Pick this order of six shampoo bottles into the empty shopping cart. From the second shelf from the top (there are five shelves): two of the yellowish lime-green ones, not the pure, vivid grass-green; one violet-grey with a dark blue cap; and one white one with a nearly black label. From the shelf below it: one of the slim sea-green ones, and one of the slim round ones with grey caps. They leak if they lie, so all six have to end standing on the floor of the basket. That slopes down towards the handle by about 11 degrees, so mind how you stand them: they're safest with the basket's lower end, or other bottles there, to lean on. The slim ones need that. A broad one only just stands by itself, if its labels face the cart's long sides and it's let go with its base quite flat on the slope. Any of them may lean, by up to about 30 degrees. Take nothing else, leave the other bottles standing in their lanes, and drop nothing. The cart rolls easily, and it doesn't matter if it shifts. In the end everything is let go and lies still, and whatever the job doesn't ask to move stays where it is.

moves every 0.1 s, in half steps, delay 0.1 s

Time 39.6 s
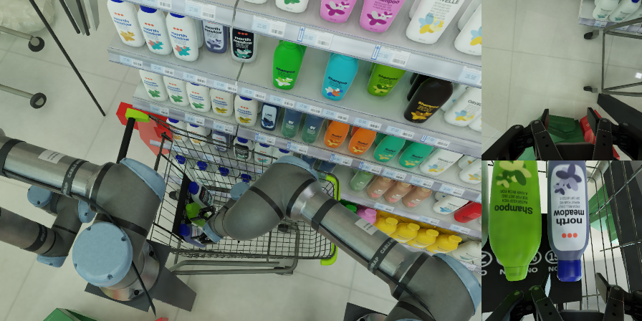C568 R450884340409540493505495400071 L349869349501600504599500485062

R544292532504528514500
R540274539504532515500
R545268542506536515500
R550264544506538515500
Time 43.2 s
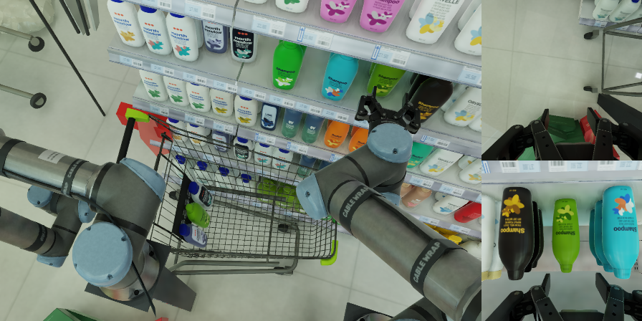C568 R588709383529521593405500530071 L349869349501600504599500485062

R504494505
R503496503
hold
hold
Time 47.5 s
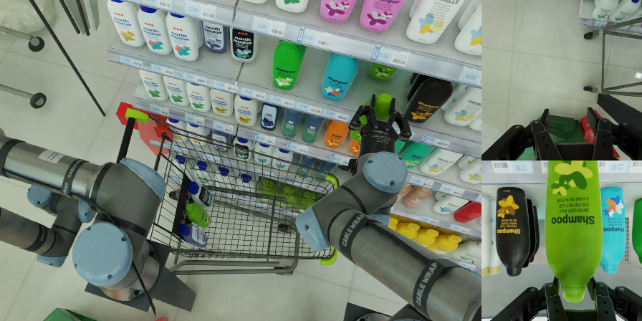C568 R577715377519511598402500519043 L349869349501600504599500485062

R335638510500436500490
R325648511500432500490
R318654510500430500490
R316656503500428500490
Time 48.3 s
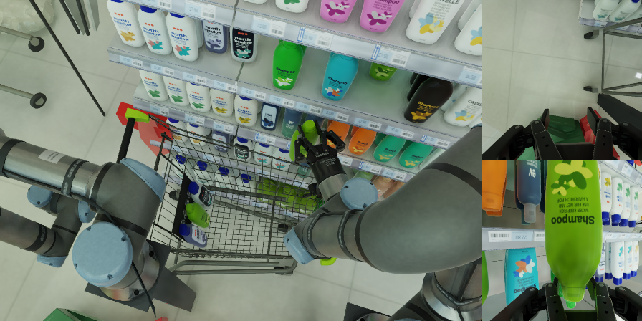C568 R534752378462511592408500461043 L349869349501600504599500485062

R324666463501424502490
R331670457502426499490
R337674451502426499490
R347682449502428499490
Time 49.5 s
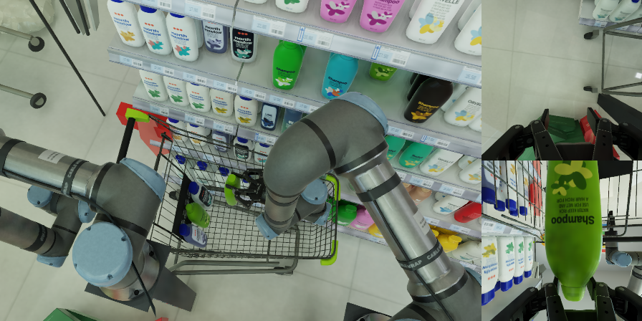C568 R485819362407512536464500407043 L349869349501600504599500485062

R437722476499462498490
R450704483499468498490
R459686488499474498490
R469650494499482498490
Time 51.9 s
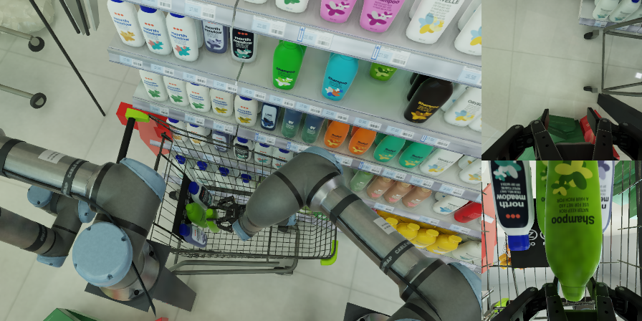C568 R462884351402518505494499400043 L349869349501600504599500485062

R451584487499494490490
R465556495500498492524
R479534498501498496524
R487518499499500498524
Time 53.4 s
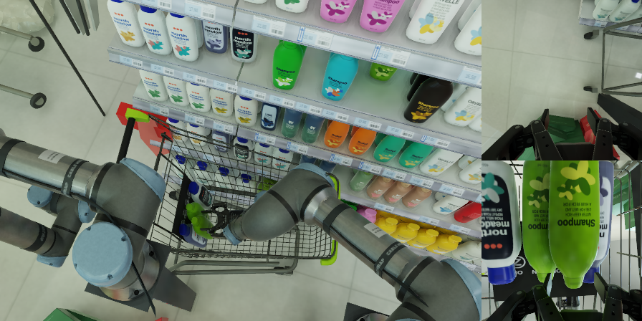C568 R458892349402521504496499400067 L349869349501600504599500485062

R568392500500506500500
R564346505499512498500
R555308512499516498500
R546280516501520498500
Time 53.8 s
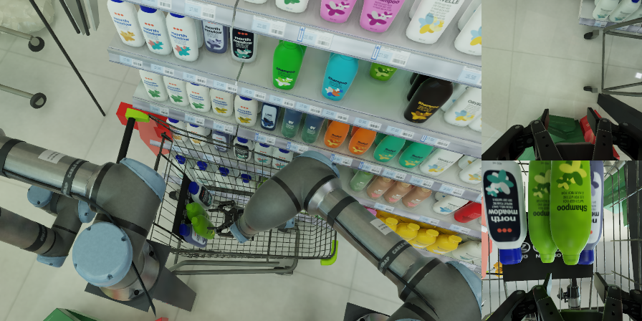C568 R466879349403522506493498400067 L349869349501600504599500485062

R541264520501524498500
R550258524501528498500
R561258525501532498500
R583264529501538498500
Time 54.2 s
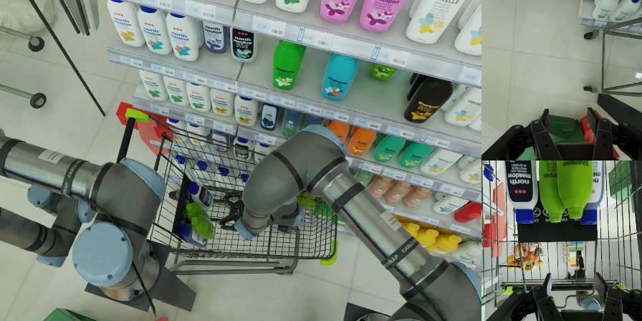C568 R471851352404523516483499401067 L349869349501600504599500485062

R603272534499544498500
R630290537500552500500
R652304539500558500500
R677328541501564502500
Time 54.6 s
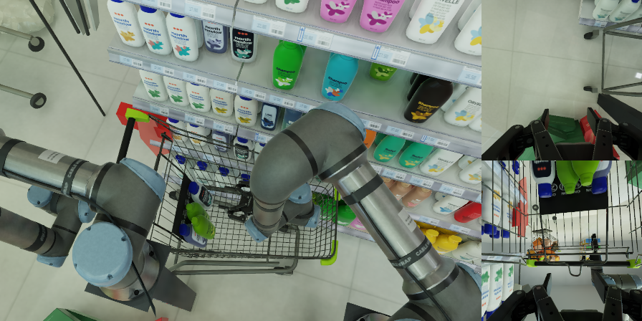C568 R484825356409524534464499407067 L349869349501600504599500485062

R695346540502568501500
R713370537502570501500
R725386534502570501500
R734404527502570501500
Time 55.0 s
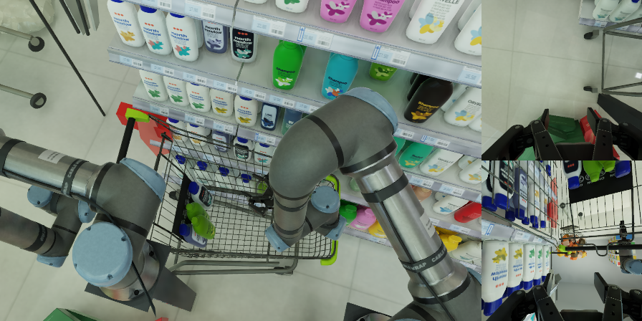C568 R508807361423524559440500420067 L349869349501600504599500485062

R741416523502570501500
R743426516502570501500
R746430511502568501500
R748434505502568501500
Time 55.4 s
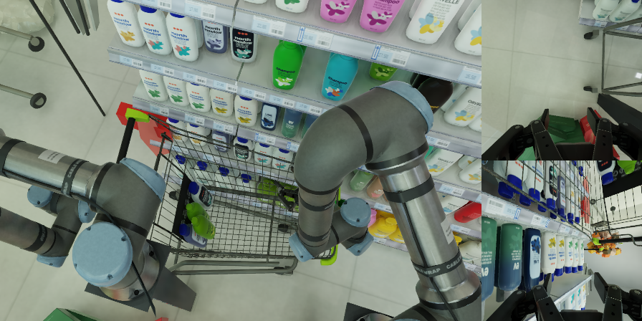C568 R537798364443523579419500441067 L349869349501600504599500485062

R748436498502566501500
R749438494502568501500
R748438490502568501500
R748440496502574501500
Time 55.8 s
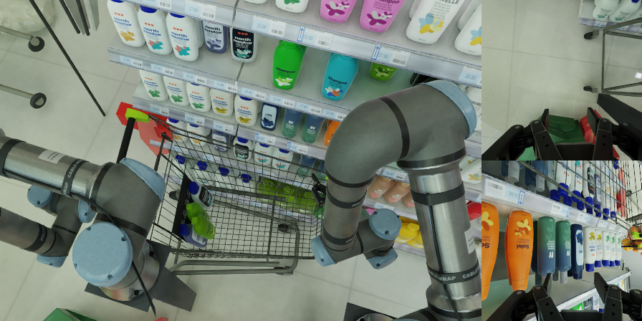C568 R567791364467522592406500466067 L349869349501600504599500485062

R749442502502580501500
R734448515502586501500
R718456525501590502500
R676466530500582500500
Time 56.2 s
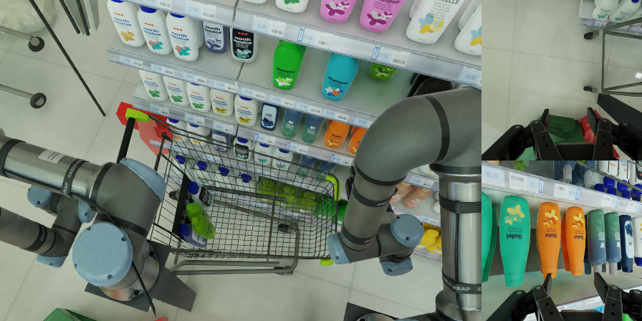C568 R596784365499522598400500499067 L349869349501600504599500485062

R638472533500574500500
R590480525502552499500
R552486517502534499500
R527490509502518499500
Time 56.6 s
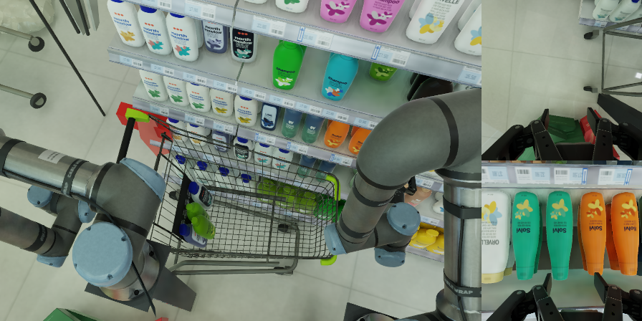C568 R612782369527522594404500527067 L349869349501600504599500485062

R512494507502508501500
R505494505
R501496504
R501496502
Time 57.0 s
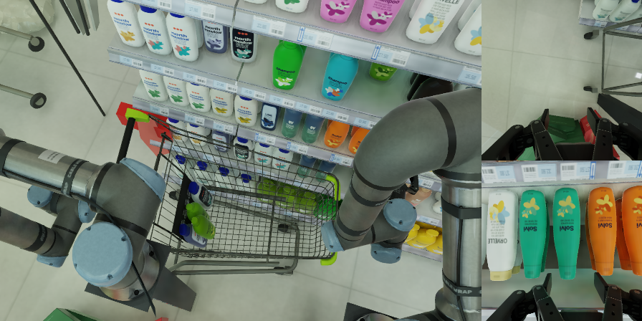C568 R614781369530521593405500531067 L349869349501600504599500485062

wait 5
R507502519501500498500
R518502536503500497500
R531504568507500496500
R542506592509500493500
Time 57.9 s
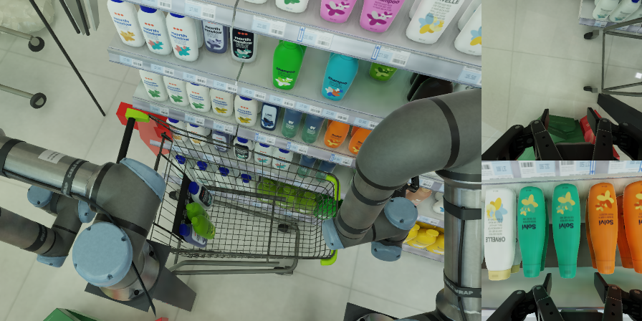C568 R615781372530520593405499531067 L349869349501600504599500485062

R546506608507500496500
R547506618505500496500
R541506603
R534504586
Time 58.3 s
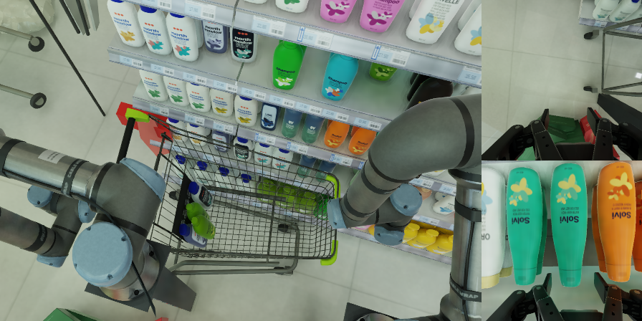C568 R620781385530516594405500531067 L349869349501600504599500485062

R522504558499500498460
R514504536499500498460
R507504519499500498460
R505504509
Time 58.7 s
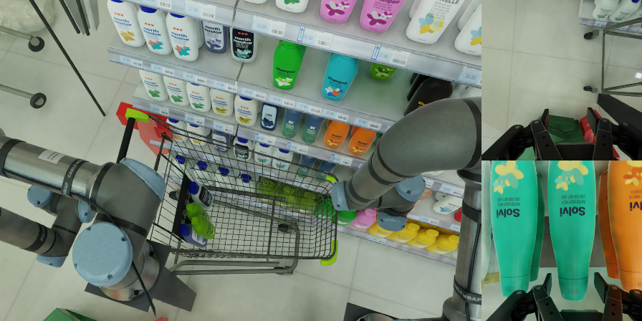C568 R623781392530515594405500531056 L349869349501600504599500485062

R501506504498502501460
R501506502498502501460
R500506500498502501461
R499504498498500501461
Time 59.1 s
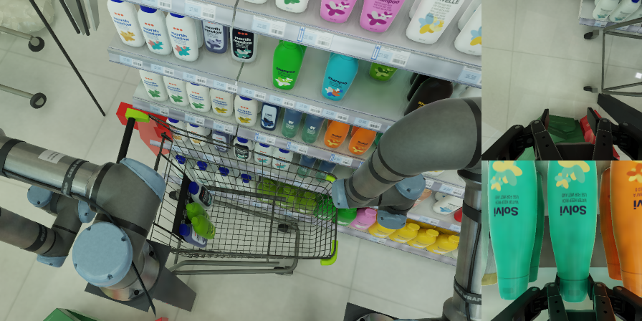C568 R623781393531515594405500531039 L349869349501600504599500485062

R499504498498500501462
R499504498
R499504496
R499498496
R499490496
R493486473
R484482450
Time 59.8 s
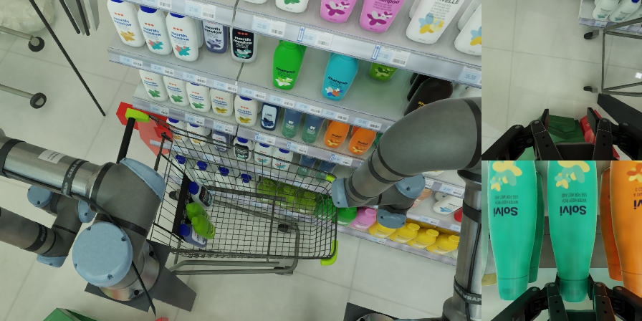C568 R623781393531516594405501531039 L349869349501600504599500485062

R470482407
R456484371
R440488349502498499490
R429490339502494499490
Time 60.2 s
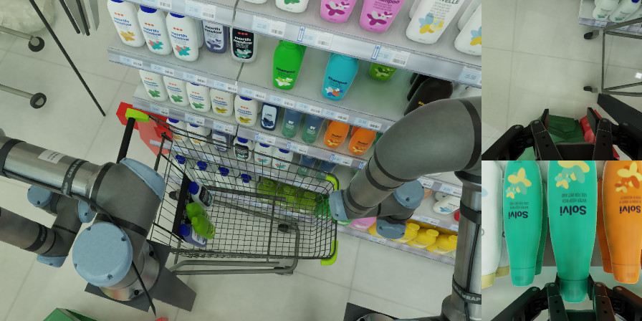C568 R619780381531517594405501531039 L349869349501600504599500485062

R393492368502482499490
R364496396500472500490
R326498442500458500490
R299500478501448502490
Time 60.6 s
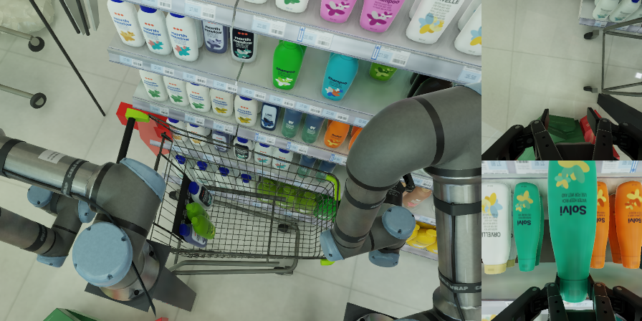C568 R605779366523516596403501523039 L349869349501600504599500485062

R280502500501440502490
R266502510501436502490
R260504510500432500490
R257504506500432500490
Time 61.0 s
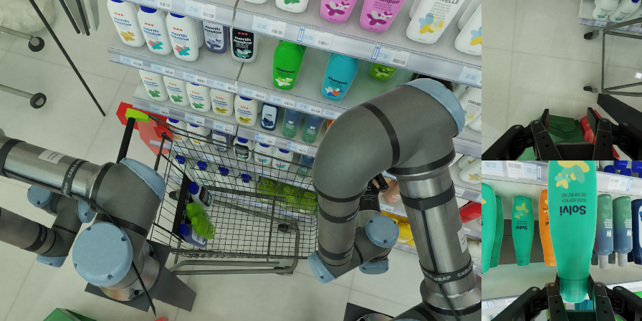C568 R579779367499516599400500499039 L349869349501600504599500485062

R255504501500430500490
R254504497500430500490
R255508491500430500490
R253510485500428500490
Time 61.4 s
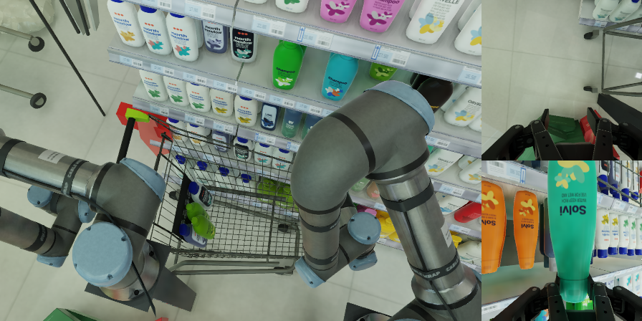C568 R549780367470517594405500470039 L349869349501600504599500485062

R256522480500428500490
R257530475501426502490
R264548469501424502490
R269566466500422500490
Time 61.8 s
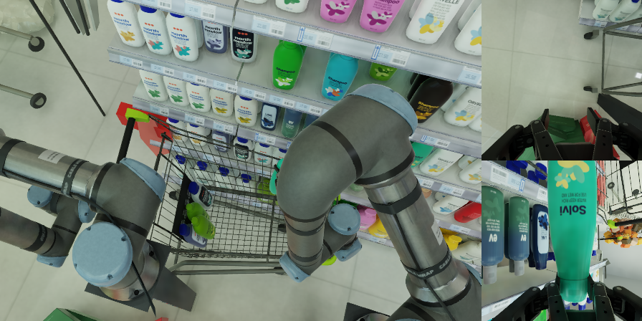C568 R520783365443516581418500443039 L349869349501600504599500485062

R281592465500422500490
R293612465500422500490
R318642471500426500490
R338664476500428500490
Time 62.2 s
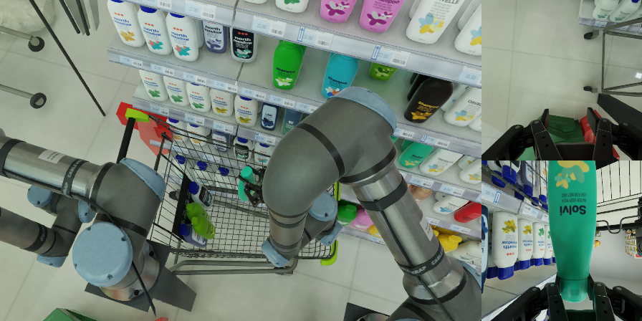C568 R493795361420517558441500419039 L349869349501600504599500485062

R372688487499436498490
R399706496499442498490
R429720507499450498490
R450728514499456498490
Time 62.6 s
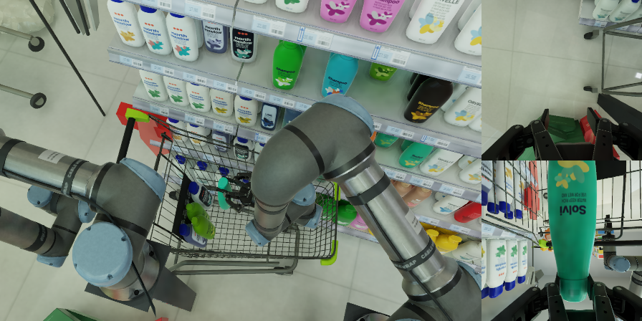C568 R478818360408517535464500407039 L349869349501600504599500485062

R467720517499462498490
R476710519499466498490
R484676517499474498490
R489644513500478500490
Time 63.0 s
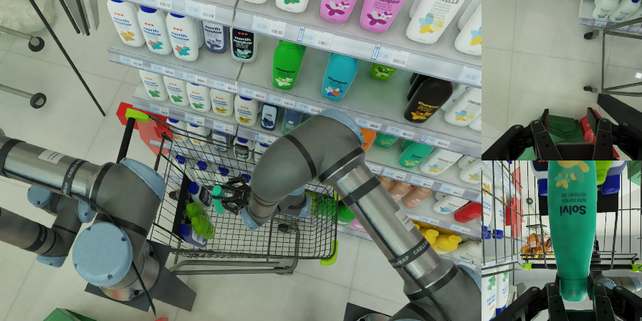C568 R473844363404518520479500402039 L349869349501600504599500485062

R494596508500486500490
R497560503500492500490
R498532501
R500516500
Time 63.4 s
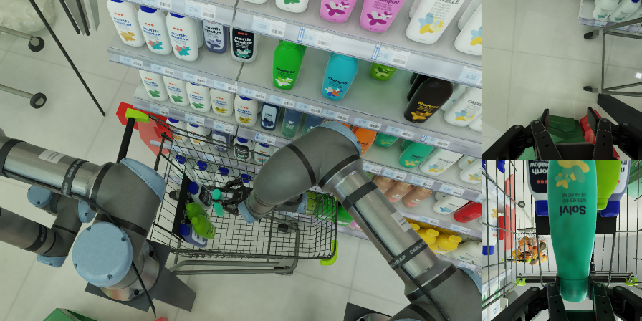C568 R472856364403518515485500401039 L349869349501600504599500485062

R500508500
hold
hold
hold
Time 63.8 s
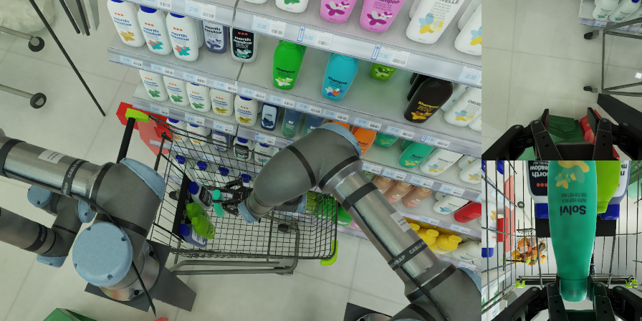C568 R472857364403519515485500401039 L349869349501600504599500485062

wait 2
R491514505
R482532509499500496490
R466562520500502492490
R451588526499502490490
R441610533498504486490
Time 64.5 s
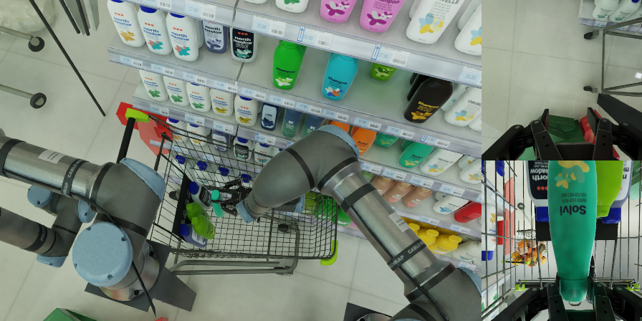C568 R470861365403520515485500401039 L349869349501600504599500485062

R433624537498504486490
R431626536498504484490
R431624536498504484490
R437608528498504484490
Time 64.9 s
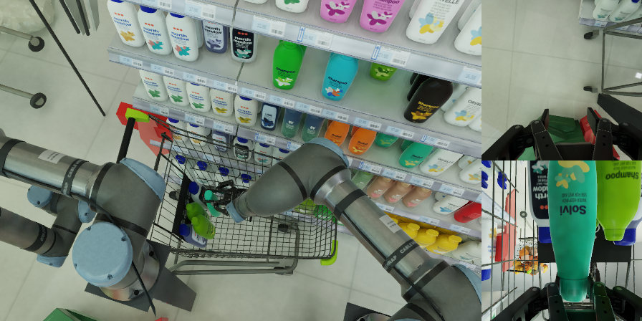C568 R462876370405526516483500401039 L349869349501600504599500485062

R442592522498502484490
R450572514498502484490
R457558510498500486490
R469538507499500490527
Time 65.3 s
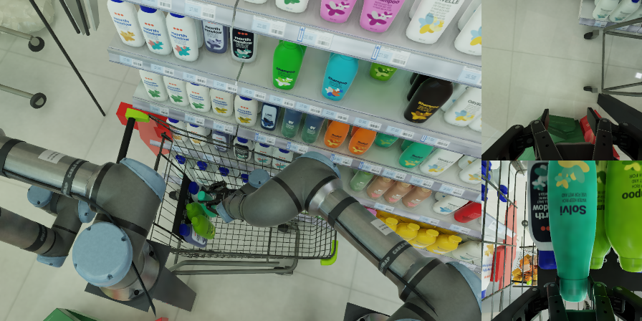C568 R455887372407533517482500402039 L349869349501600504599500485062

R480524503500500494527
R488514501501500496527
R494506500499500498527
R496504499500500500525
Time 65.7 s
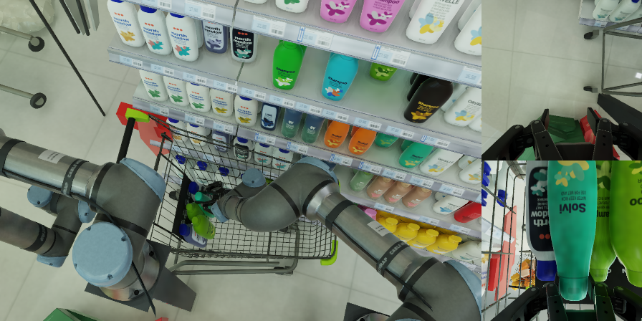C568 R453890373408535517482501402056 L349869349501600504599500485062

R498502499500500500510
hold
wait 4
R522486498
R542470495
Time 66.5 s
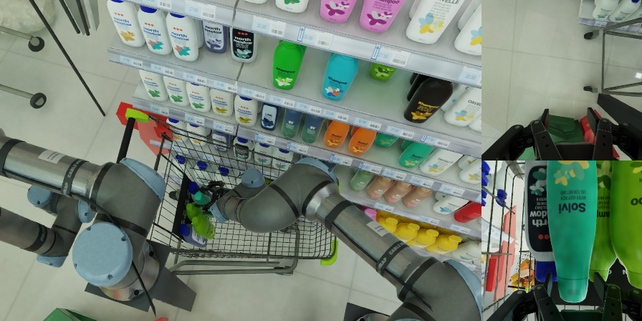C568 R453890373408535517482501402066 L349869349501600504599500485062

R561430489
R572390489501502502500
R564344484502506506500
R553306481502508508500
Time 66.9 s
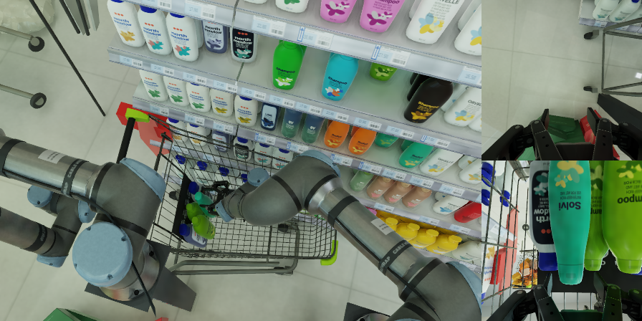C568 R460882371408535517482501402066 L349869349501600504599500485062

R544280480501512510500
R540262481501514510500
R546256487503524512500
R554254493503530512500
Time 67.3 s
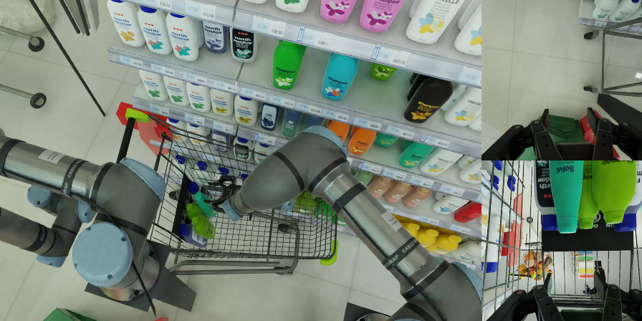C568 R465856369408531522477500403066 L349869349501600504599500485062

R570258506503544512500
R583262515503554510500
R606272525505568509500
R625282532505580509500
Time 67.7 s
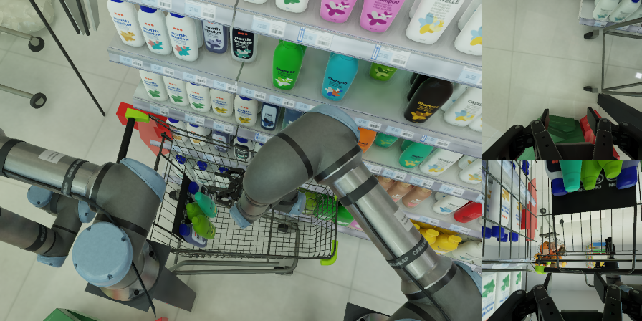C568 R475824371414527544455500411066 L349869349501600504599500485062

R651302535504590507500
R670318536504596507500
R688340529505600505500
R699356524505602505500
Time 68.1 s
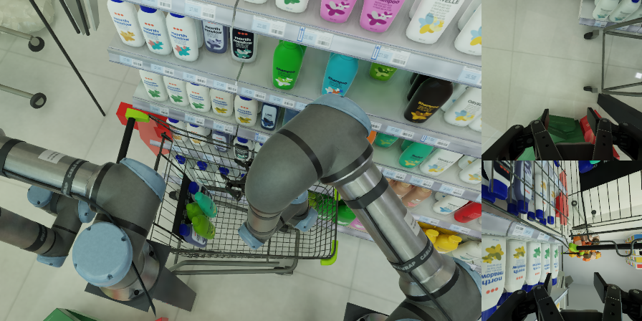C568 R491804375433524570428500431066 L349869349501600504599500485062

R711374515505606503495
R720386508505606503495
R724398515504610501494
R727406525504612501490
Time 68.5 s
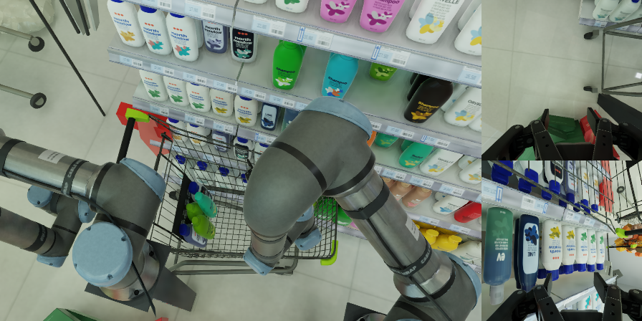C568 R520789378475523594403500474062 L349869349501600504599500485062

R710420548504606501500
R691432568504602499500
R645448576504582499500
R610462578502566499500
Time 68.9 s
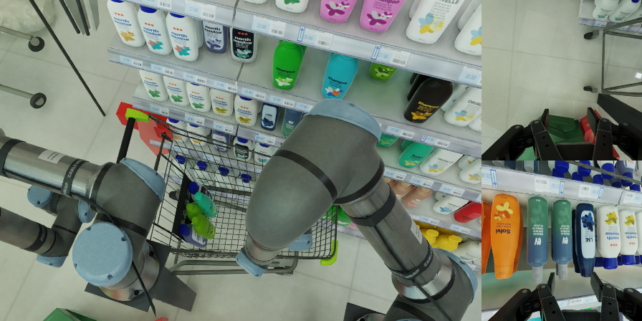C568 R541782384512522597401500512056 L349869349501600504599500485062

R570474560502544499500
R540484541500526500500
R523490523500514500500
R511496511500506500500
